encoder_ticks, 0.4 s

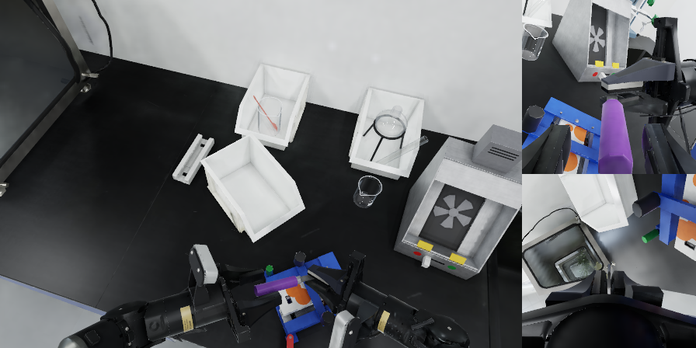R joints 10 104 -60 -87 -56 -5, 370 -49 169, 31 89 -32, -53 -11 -84, 3. L joints -26 88 -37 43 -42 -62, 322 29 189, 59 -78 -19, -63 -60 50, 43. Camera 171 -8 790, 51 16 -84, 30 -95 1
2157,3234,1364,1063,1410,1993,3,1748,3055,1628,2537,1572,1342,43

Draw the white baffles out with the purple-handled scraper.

2157,3234,1364,1063,1410,1993,0,1743,3050,1629,2536,1575,1348,44
